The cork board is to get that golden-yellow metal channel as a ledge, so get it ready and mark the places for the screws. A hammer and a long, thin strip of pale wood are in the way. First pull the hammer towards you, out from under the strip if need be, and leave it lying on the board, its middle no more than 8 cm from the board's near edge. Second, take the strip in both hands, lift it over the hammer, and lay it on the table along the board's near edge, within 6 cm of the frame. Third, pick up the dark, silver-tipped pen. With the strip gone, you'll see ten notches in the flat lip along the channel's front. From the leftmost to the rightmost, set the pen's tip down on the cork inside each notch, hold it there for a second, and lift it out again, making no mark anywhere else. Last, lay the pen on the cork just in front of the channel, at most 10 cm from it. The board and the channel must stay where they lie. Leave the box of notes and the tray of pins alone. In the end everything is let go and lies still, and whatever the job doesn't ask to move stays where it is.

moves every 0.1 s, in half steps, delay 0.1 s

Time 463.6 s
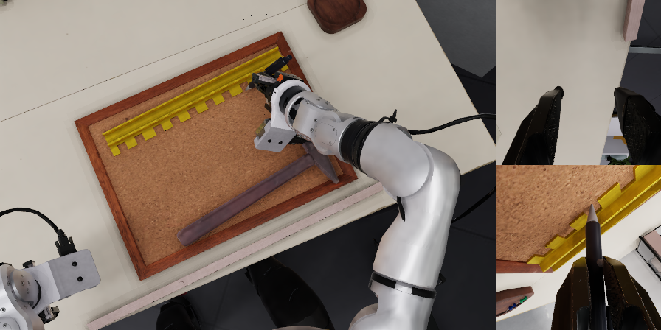C578 R505696332459569560413450499012e546634278 L429686243495600497546500411040e427632201

R493478495
R495472496
R508470508
R515470517504498506490
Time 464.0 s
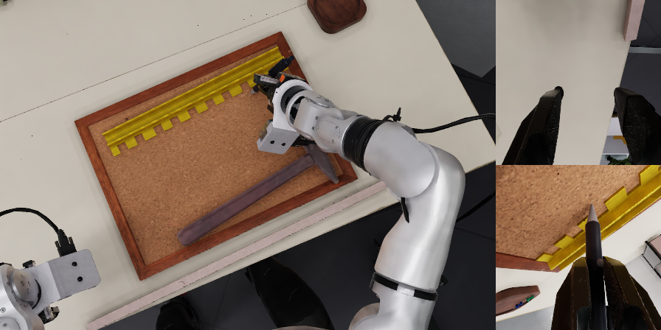C578 R507696330463573557411454502012e547632278 L429686243495600497546500411040e427632201

R517478527506498507490
R511482531508498508490
R501486524506498507490
R493492517506496507490
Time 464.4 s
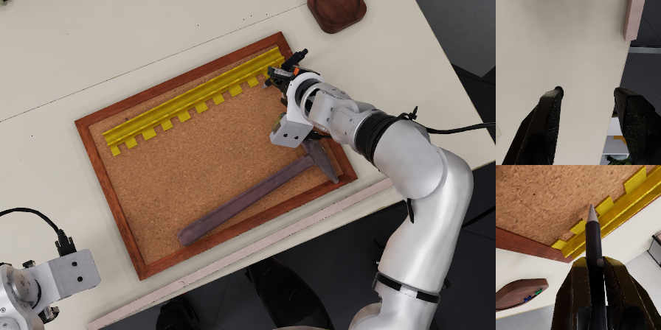C578 R512695333463573557412453502012e549632277 L429686243495600497546500411040e427632201

R488496512506496507490
R487494510507498505490
R489498506
R488504503
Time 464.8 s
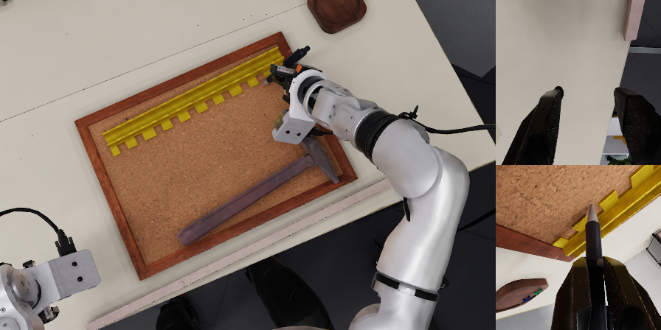C578 R512696334461572558412452501012e548633278 L429686243495600497546500411040e427632201

R491508501
R495512496
R499512493
R499512493
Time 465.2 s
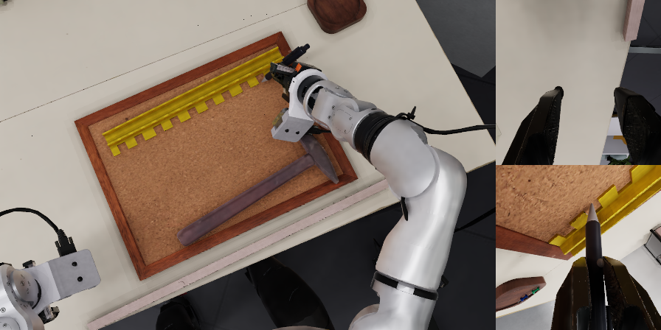C578 R512696336460569560413450499012e548634278 L429686243495600497546500411040e427632201

R498512490
R497510492
R497512492
R498512490
R499510493
R497512492
R497512492
R497510492
R497510492
R497512492
R497510492
R494498493
R489488495
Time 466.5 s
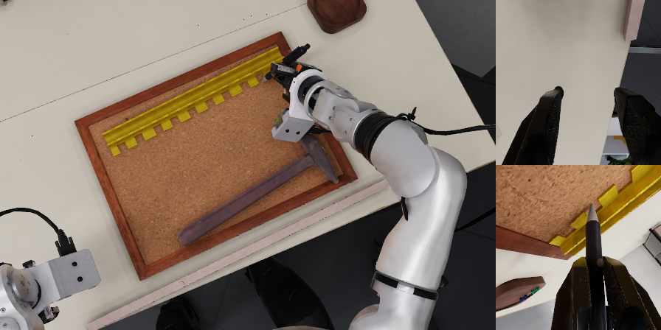C578 R512696336459569560413450499012e548634278 L429686243495600497546500411040e427632201

R493478495
R495470496
R508468508
R515468521504496506490
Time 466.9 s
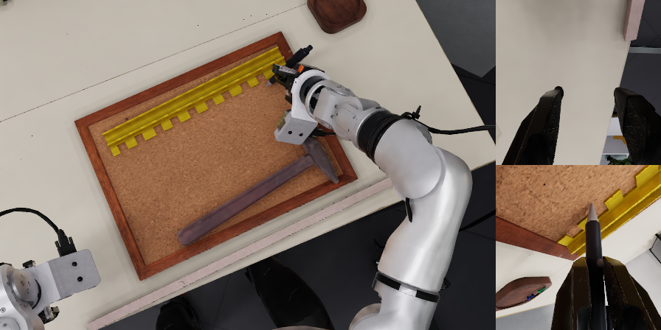C578 R513696334463573557412453502012e549633277 L429686243495600497546500411040e427632201

R518478529506496507490
R517484531506498507490
R507488525506500507490
R495490517506498507490
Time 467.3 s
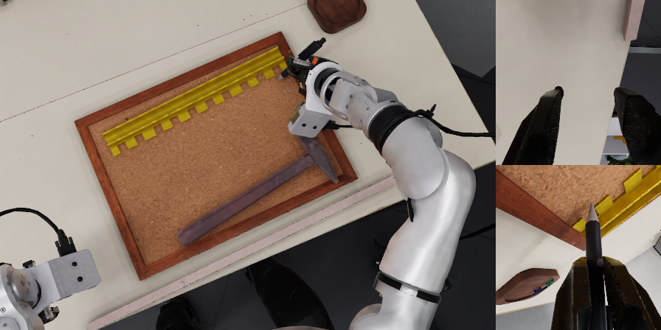C578 R519695337462573556412453502012e550633277 L429686243495600497546500411040e427632201

R490496513506498507490
R488494512507498505490
R487496510505498504490
R487502505
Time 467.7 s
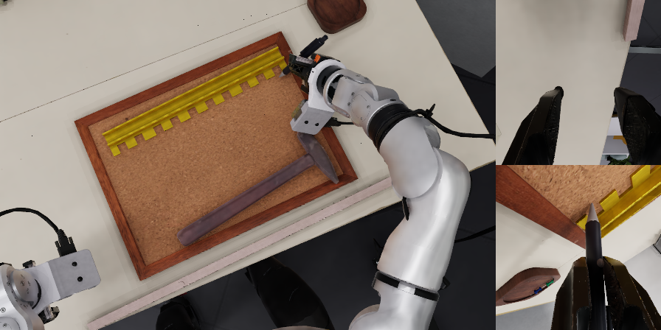C578 R519696338461572557412452500012e549635278 L429686243495600497546500411040e427632201

R492506503
R496508498
R498510495
R498510495
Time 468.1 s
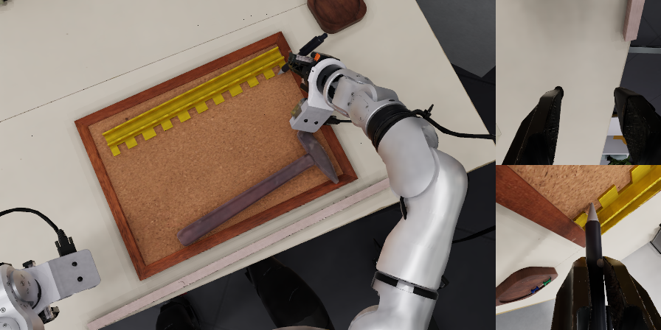C578 R519696339460570559413451499012e549636278 L429686243495600497546500411040e427632201

R498510495
R497510492
R497510492
R497510492
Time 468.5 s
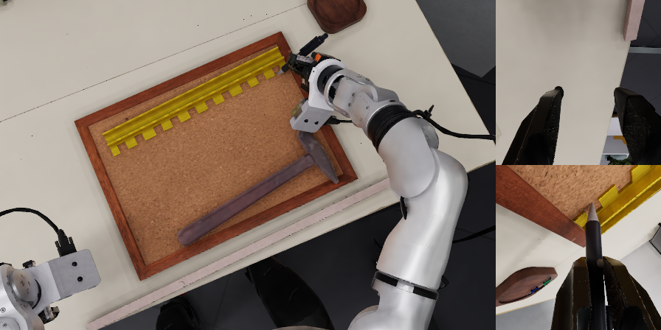C578 R519696340459569559413450499012e549636278 L429686243495600497546500411040e427632201

R496510494
R496510494
R498510495
R498508495
R498508495
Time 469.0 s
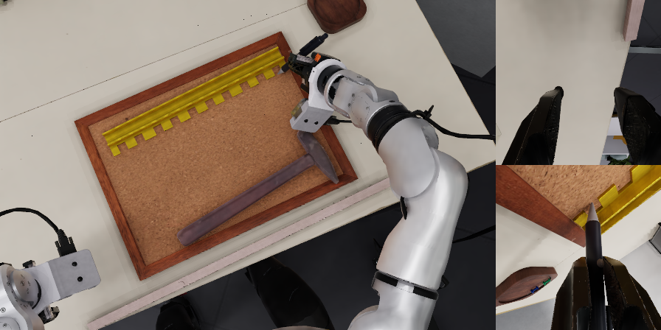C578 R519696340459569559413450499012e549636278 L429686243495600497546500411040e427632201

R498508495
R498508495
R493496495
R488484497
R486470492493502501490
R485456489490504509490
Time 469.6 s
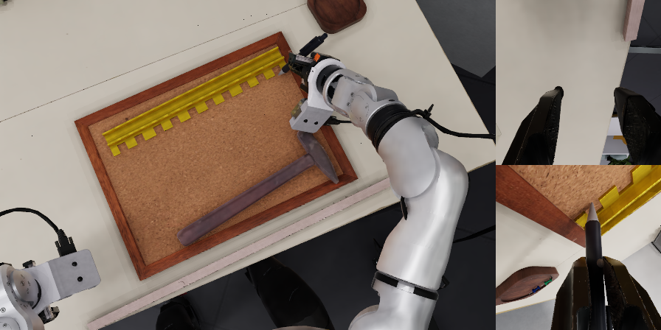C578 R519696339461572558412452500012e549635278 L429686243495600497546500411040e427632201

R475454487482512516490
R465460485475516524490
R455466483471518527490
R456466486470520529490
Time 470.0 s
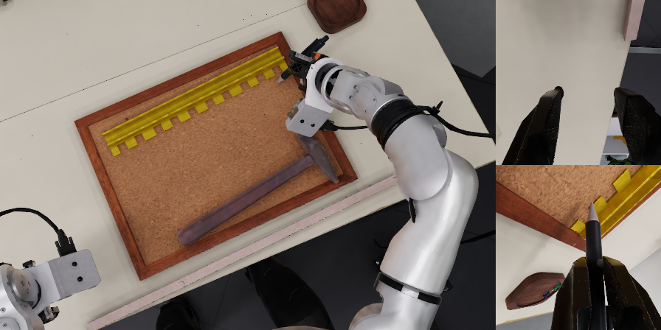C578 R518693335463578550415450514012e550632277 L429686243495600497546500411040e427632201

R453466487470520529490
R453468487470520529490
R455470488470522529490
R458476487470522529490
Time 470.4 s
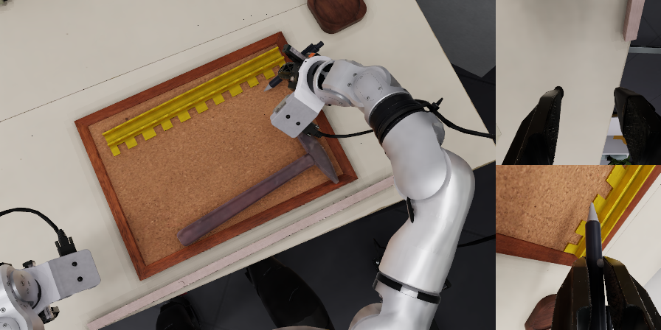C578 R514692331460583538424446536012e549632277 L429686243495600497546500411040e427632201

R455480488470522529490
R455482488470522529490
R453482489470524531490
R457484488470524529490
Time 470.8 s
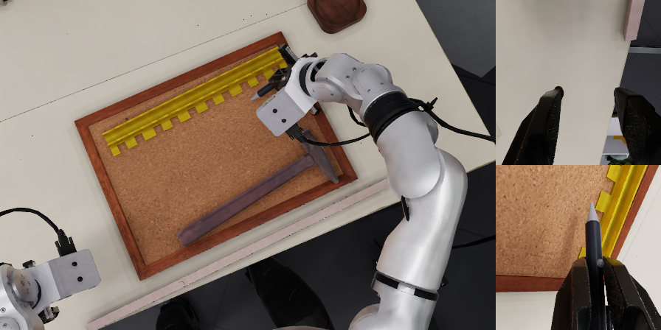C578 R509692327455585526436449557012e548634278 L429686243495600497546500411040e427632201

R456486490470524529490
R457488488470524529490
R457492488470526529490
R458492491470526529490
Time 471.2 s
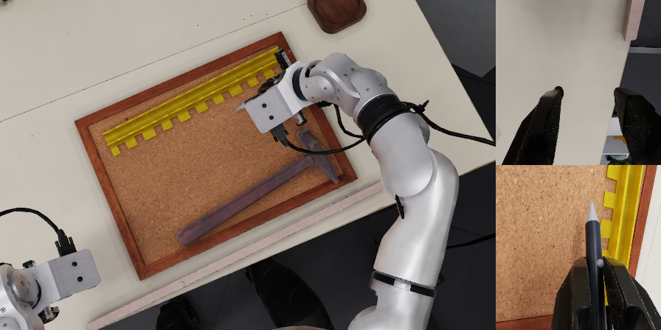C578 R505695322448584515450456575012e547637279 L429686243495600497546500411040e427632201

R456496490470524529490
R458498491470526529490
R459500494471526527490
R460502492469526526490
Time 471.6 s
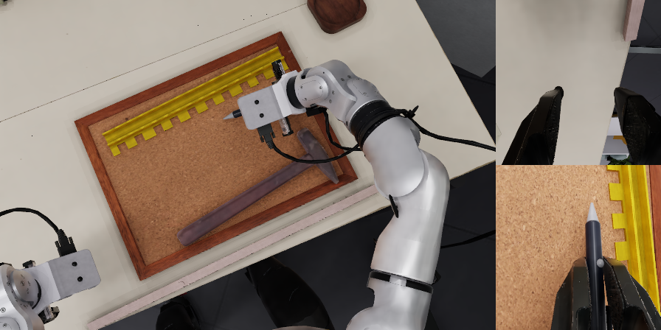C578 R500699318440580505466468588012e546641279 L429686243495600497546500411040e427632201

R469492502483518521490
R474492506486516518490
R474494506489516517490
R472498504486516518490
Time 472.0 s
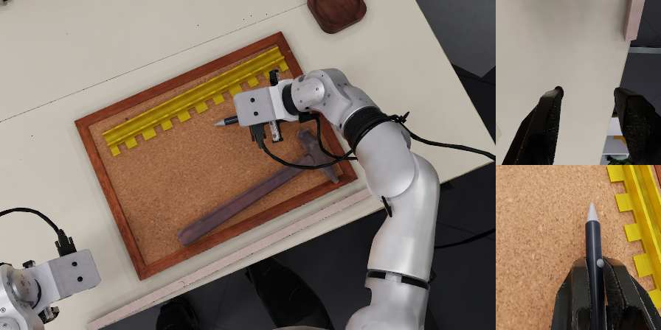C578 R497702315434575500476480595012e545645279 L429686243495600497546500411040e427632201

R479490509492512514490
R480490511497508512490
R486492513501508509490
R486496512503506508490
